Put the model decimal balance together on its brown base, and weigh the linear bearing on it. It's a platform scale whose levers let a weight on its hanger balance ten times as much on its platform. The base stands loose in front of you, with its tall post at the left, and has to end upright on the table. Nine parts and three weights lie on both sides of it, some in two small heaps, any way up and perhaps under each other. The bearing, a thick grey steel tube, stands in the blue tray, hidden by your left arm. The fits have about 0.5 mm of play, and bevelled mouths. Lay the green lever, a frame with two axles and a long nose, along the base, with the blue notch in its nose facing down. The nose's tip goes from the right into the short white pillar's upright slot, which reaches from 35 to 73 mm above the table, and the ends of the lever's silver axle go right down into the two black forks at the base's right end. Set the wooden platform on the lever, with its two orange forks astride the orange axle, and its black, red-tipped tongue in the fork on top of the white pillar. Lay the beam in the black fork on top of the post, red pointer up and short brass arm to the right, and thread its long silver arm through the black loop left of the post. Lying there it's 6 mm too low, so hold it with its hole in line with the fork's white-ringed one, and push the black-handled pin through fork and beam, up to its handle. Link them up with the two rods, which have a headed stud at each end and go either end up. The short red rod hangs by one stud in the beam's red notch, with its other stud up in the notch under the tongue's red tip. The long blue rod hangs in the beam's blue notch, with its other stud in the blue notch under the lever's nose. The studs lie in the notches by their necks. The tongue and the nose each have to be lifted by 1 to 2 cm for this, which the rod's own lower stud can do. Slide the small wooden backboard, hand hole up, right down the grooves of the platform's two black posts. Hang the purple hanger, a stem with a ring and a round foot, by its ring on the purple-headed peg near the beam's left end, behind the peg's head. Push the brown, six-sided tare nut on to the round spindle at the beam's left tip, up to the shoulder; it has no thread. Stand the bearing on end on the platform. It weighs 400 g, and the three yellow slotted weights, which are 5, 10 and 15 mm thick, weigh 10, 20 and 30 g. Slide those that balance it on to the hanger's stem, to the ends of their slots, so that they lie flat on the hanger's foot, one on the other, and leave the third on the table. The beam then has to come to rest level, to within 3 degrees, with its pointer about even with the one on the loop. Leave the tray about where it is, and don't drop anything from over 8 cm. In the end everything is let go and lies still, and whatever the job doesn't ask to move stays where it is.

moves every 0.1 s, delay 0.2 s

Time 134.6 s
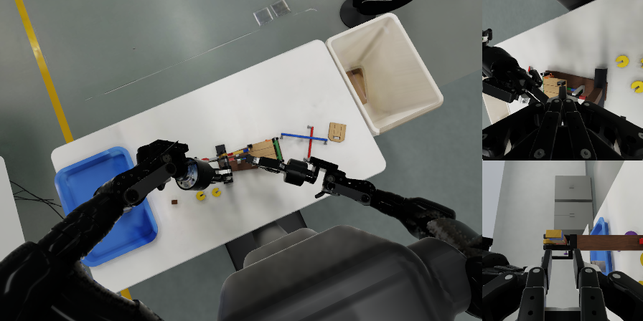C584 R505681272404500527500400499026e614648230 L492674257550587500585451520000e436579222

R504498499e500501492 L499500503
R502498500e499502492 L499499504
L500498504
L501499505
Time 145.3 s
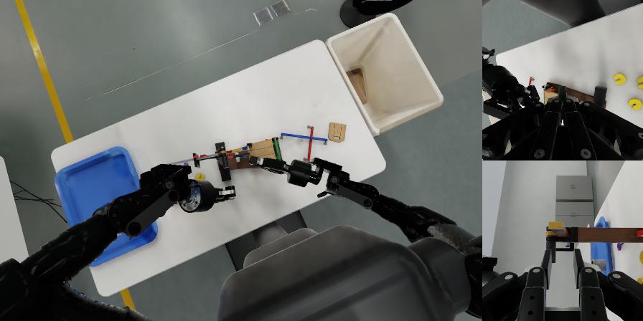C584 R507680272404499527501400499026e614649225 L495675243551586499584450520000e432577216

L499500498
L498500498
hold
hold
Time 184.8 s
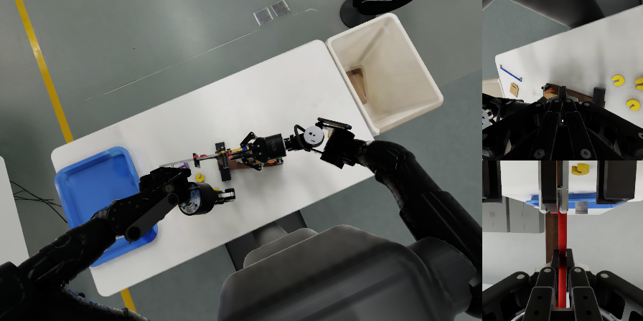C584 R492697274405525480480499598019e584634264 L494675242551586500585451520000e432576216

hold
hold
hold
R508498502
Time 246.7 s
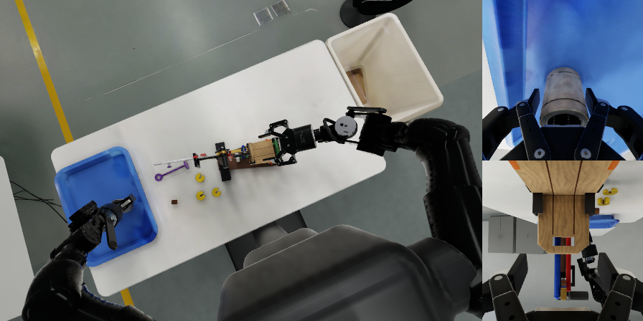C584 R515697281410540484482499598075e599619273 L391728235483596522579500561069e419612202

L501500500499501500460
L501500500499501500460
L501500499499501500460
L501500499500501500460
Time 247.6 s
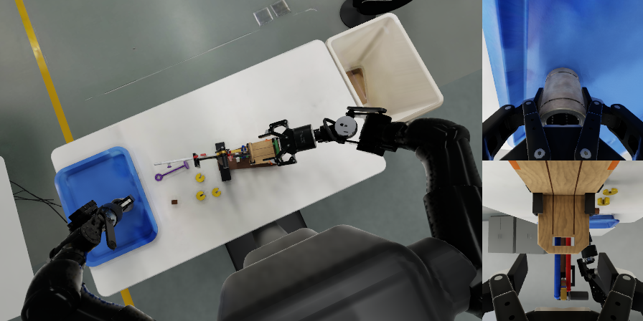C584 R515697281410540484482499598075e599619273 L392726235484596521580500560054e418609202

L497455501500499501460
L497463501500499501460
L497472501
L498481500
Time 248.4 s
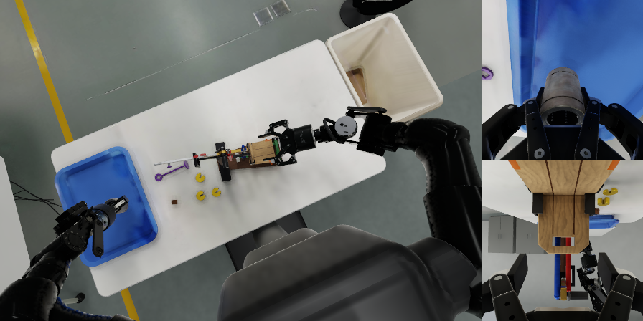C584 R515697281410540484482499598075e599619273 L392715235484597521580500560053e417600199

L498497500
hold
hold
hold
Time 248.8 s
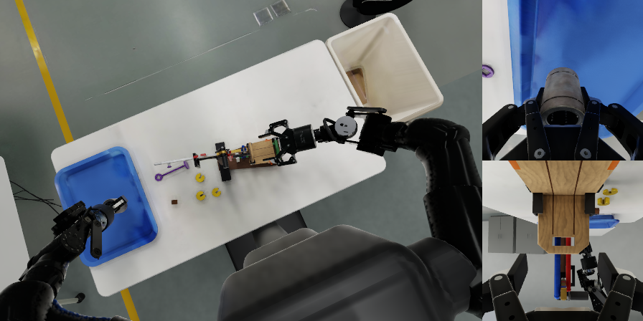C584 R515697281410540484482499598075e599619273 L391714235483596521580501561053e417599198

hold
L500502501
L500502501
hold
L501502500
L502502500
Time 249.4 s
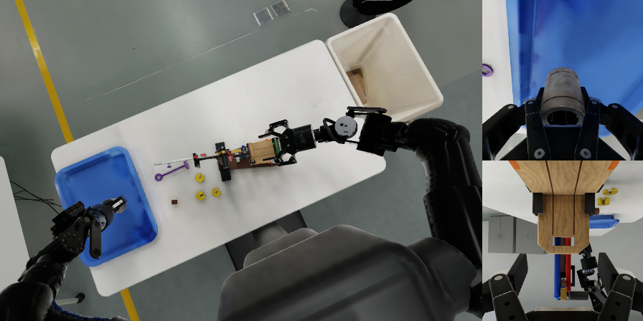C584 R515697281410540484482499598075e599619273 L391714235483596521580501561053e416599198

hold
hold
hold
hold
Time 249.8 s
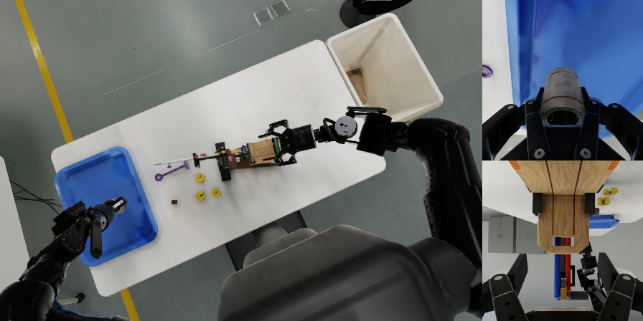C584 R515697281410540484482499598075e599619273 L391714235483596521580501561053e417599199

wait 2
L515499502500506499490
L530500503500511499490
L543500505500516499490
L537499504500514500490
L542499504500516500490
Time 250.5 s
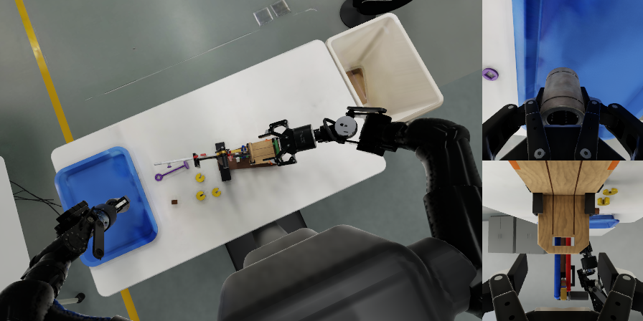C584 R515697281410540484482499598075e599619273 L396715236485597522582500557053e417598199

L547500505500517500490
L554500506500520500490
L545500505500516500490
L548500505501517500490
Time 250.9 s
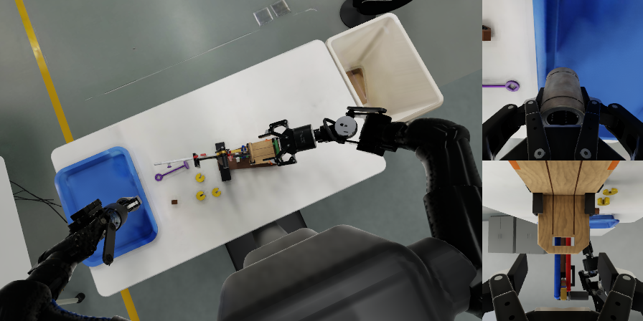C584 R515697281410540484482499598075e599619273 L407715237489597523590499544053e417596200

L551500505501518500490
L557500506501520499490
L546500505500517499490
L549500505500518499490
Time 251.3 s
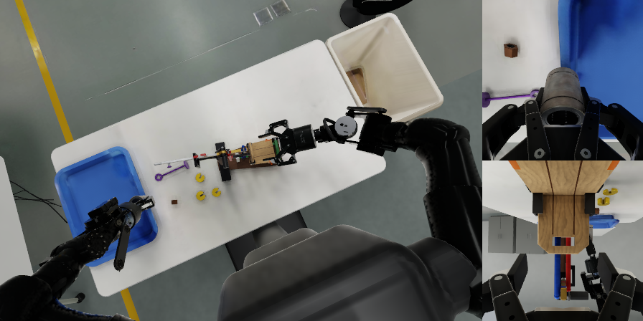C584 R515697281410540484482499598075e599619273 L417715238492596525594499534053e418596202

L551500505500519500490
L556500506500520500490
L546500505500517500490e507503513
L549500505500518500490e508504515
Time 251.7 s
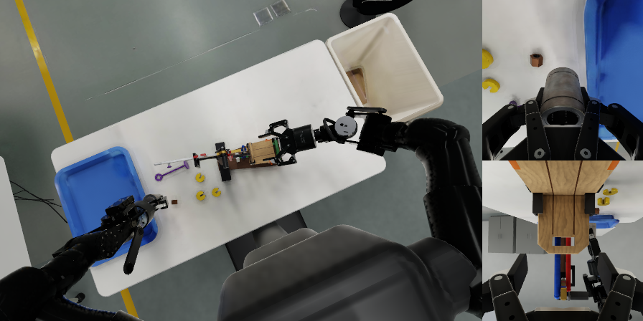C584 R515697281410540484482499598075e599619273 L428715239496597526598498521053e420596205

L552500506501519500490
L557500506501520499490
L547500505501517499490
L549500505501517499490
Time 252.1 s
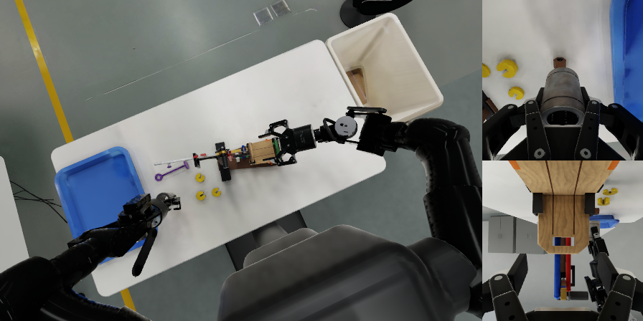C584 R515697281410540484482499598075e599619273 L439715241500597526600498507053e422596209

L552500506501518500490
L557500507500520500490
L547500506500517500490
L550500506500518500490
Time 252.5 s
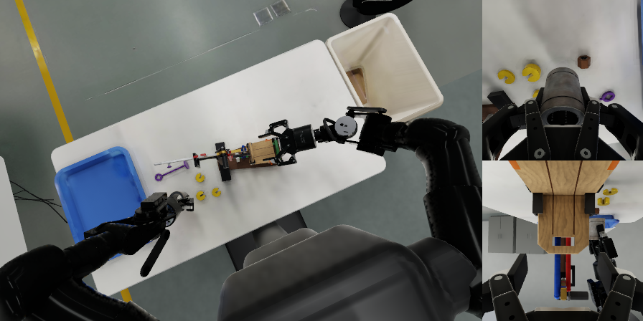C584 R515697281410540484482499598075e599619273 L450716242504596526600498494053e425598214

L552500505500519499490
L558501505500521499490
L547500504500517499490
L549501505500518500490
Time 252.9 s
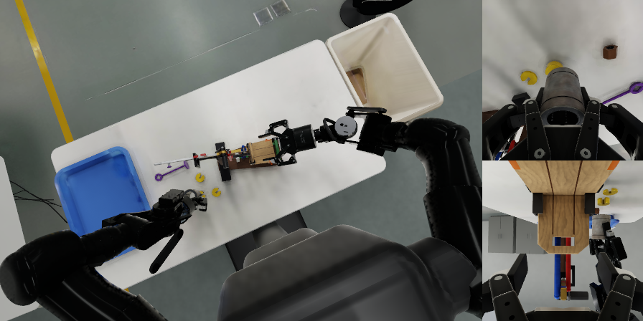C584 R515697281410540484482499598075e599619273 L463716244509596525598497478053e430600220

L552500505501519500490
L557501506501521500490
L547500504501517500490
L549500505500518500490
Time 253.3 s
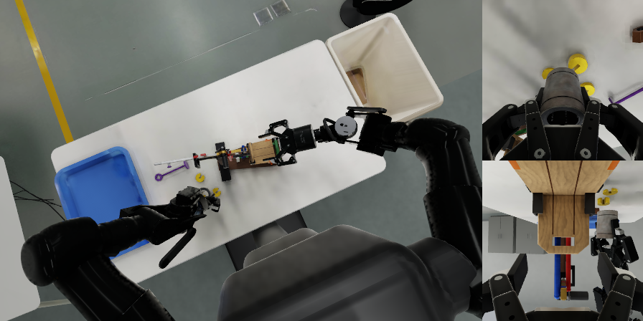C584 R515697281410540484482499598075e599619273 L473716245512596524594496467053e434601225

L551500506500519500490
L557501506500520500490e530513519
L546500505501517500490e523512513
L546501505501517500490
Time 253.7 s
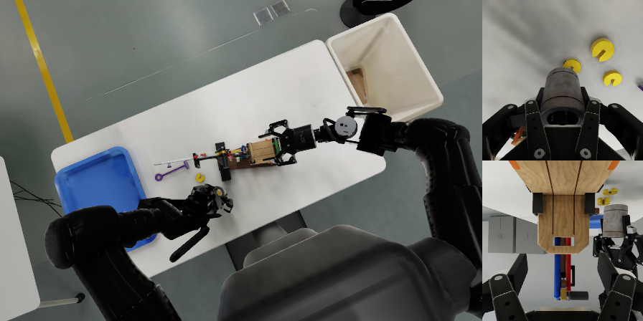C584 R515697281410540484482499598075e599619273 L484716246516596522589496454053e441603230

L544503503500516500490
L543504503500515499490
L540504503500514499490e518518507
L534503503500512499490e513518504
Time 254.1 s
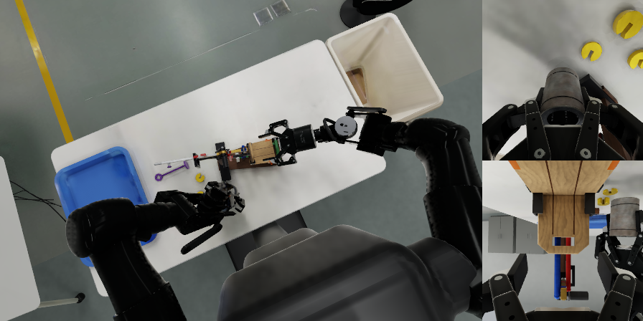C584 R515697281410540484482499598075e599619273 L494717247519596521582496443053e446606233

L526507502500509500490
L518509502500507500490
L512511501500505500490
L509511501500504500490e499521495
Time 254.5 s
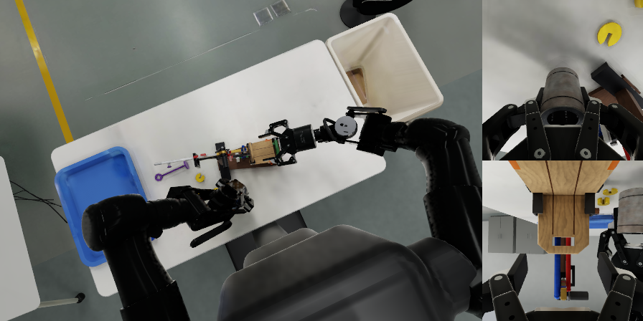C584 R515697281410540484482499598075e599619273 L501718248521596519577496437053e449609234

L507511500e496522493
L505511500
L503511500
L501511501
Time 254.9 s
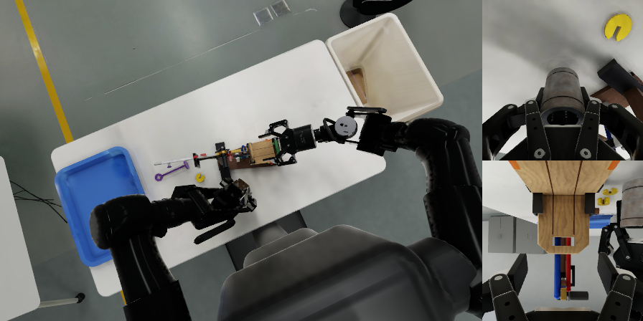C584 R515697281410540484482499598075e599619273 L504720248522596518575495435053e450613233

L500508500
L500506500e497511495
L501504500e497509496
L500502500
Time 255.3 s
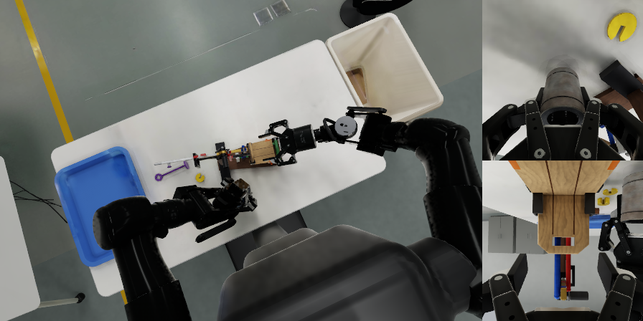C584 R515697281410540484482499598075e599619273 L504722248522596518575495434053e449616232

hold
hold
hold
hold
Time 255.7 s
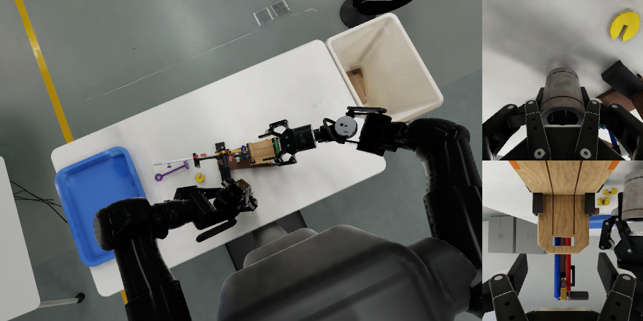C584 R515697281410540484482499598075e599619273 L504722248522596518575495434053e449618232

hold
hold
L500503500
L501506500
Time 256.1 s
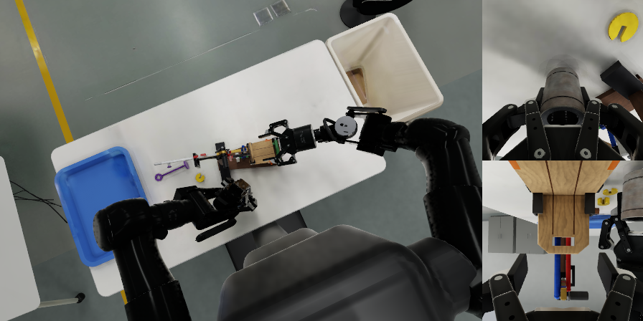C584 R515697281410540484482499598075e599619273 L504723248522596518575496434053e448618231

L501508500
L501509499e498513495
L501510498e497514493
L502510499
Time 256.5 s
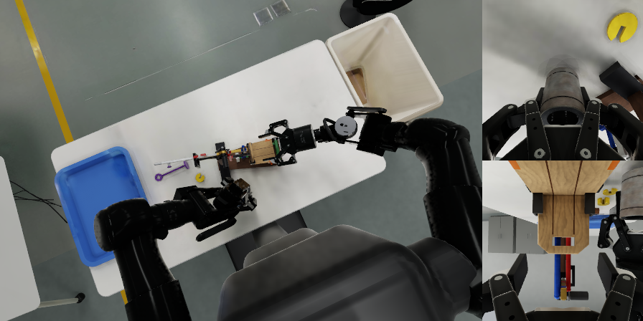C584 R515697281410540484482499598075e599619273 L503724248521596518575496434053e448620231

L501509500
L501507500
L501504499e498508495
L502502499e498506496
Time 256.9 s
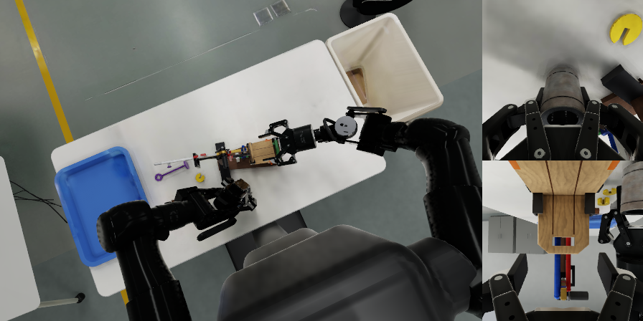C584 R515697281410540484482499598075e599619273 L503726248521596518575496434053e448622230

L502501499
hold
hold
hold
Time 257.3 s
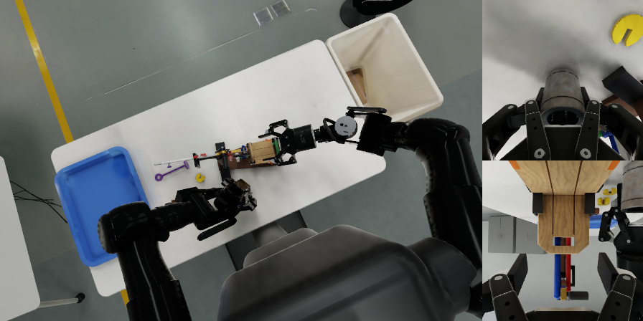C584 R515697281410540484482499598075e599619273 L504727248522596518575496434053e448623229

L500500500500500500514
L500500499500500500513
L500500499500501500511
hold
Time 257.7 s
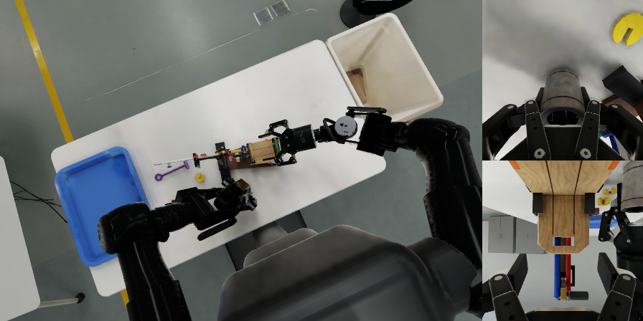C584 R515697281410540484482499598075e599619273 L504727248522596518575496434064e447624229

hold
hold
hold
L495500495
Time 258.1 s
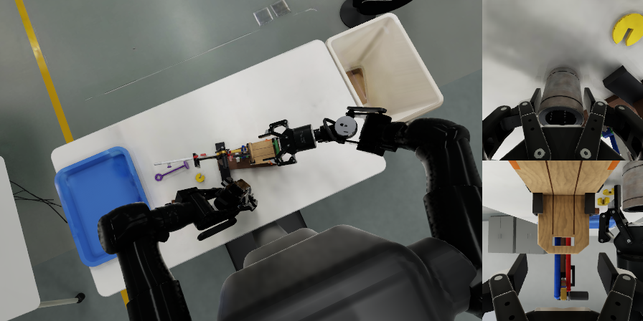C584 R515697281410540484482499598075e599619273 L504727248522596518575496434064e447624229

L491500489
L490500489
L488500487
L488500486e484504488
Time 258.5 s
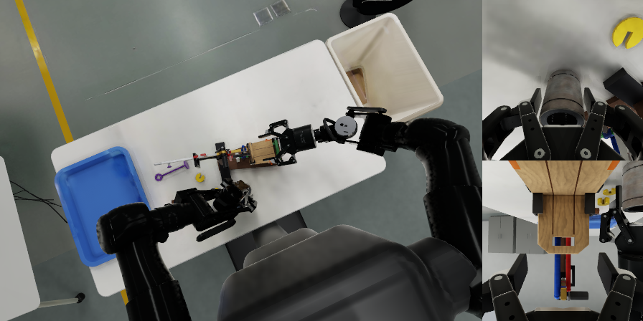C584 R515697281410540484482499598075e599619273 L503727246522596518574495433064e446623228

L488500486e483505487
L488500486
L490500488
L491500489
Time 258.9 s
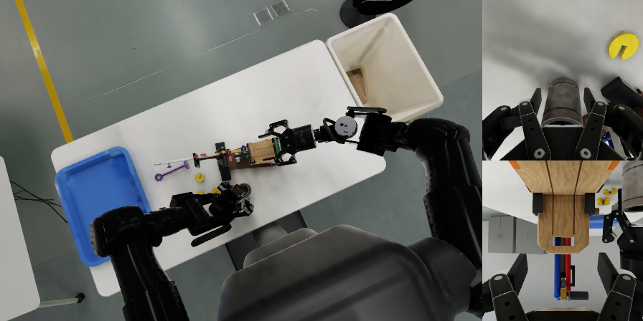C584 R515697281410540484482499598075e599619273 L500727244522596518574496433064e443623226

L492500490
L493500491
L493501491
L494501492
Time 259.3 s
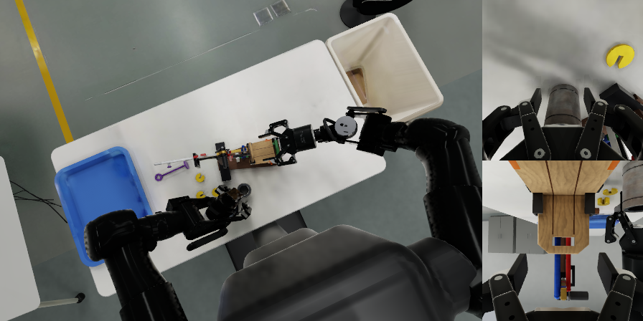C584 R515697281410540484482499598075e599619273 L498726241522596518574496433064e441624224

L495501494
L497501496e495504494
L498501497e496504494
L499501498
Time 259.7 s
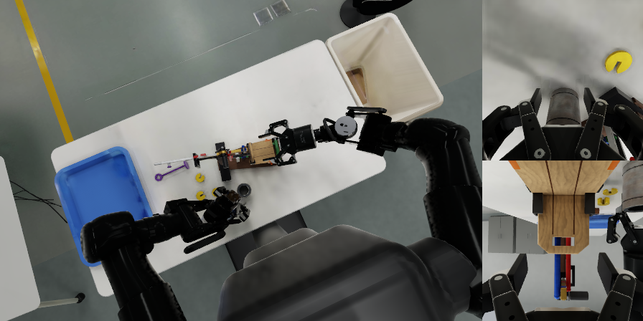C584 R515697281410540484482499598075e599619273 L497726240522596518574496433064e440624223

hold
hold
hold
hold
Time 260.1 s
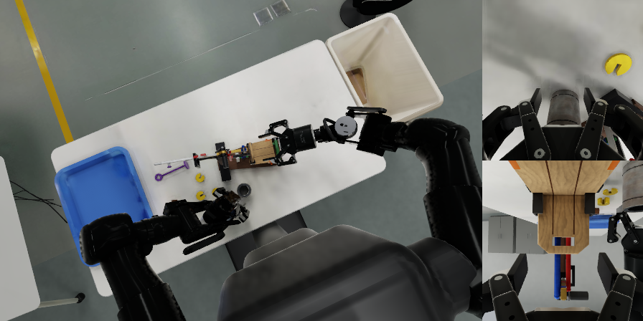C584 R515697281410540484482499598075e599619273 L497727239522596518574496433064e439625222

hold
hold
hold
hold
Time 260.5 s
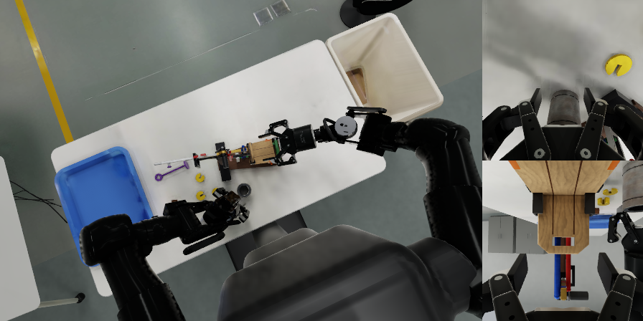C584 R515697281410540484482499598075e599617274 L497727239522596518575496434064e438624222

R498485487501499494493 L486485495
R496470475502497489493 L472470489
R495469466503496484500 L463460485
R496471461505495481500 L458455483
R497477459505495481500 L458455483
R497491454506494479500 L468464486
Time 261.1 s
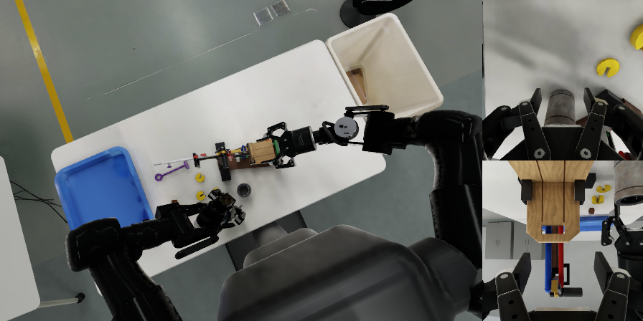C584 R513691274415549482479500598068e600608277 L490719236522596518575496434064e432618219

R496502450507493477500 L478474490
R497507457506494480500 L487483493
R497519458506494481500 L492490496
R498528459505494481500 L495494497
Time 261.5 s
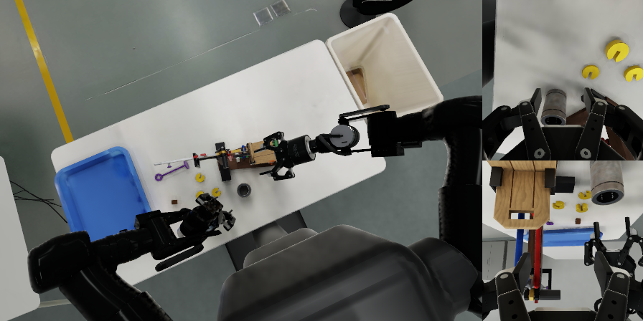C584 R512690266423561481476499597068e599601279 L484713234522596518575496434064e427612216

R498533462505495482500 L497496498
R496541465504495484500 L498498499
R494547467504496486500
R493545473503496488500
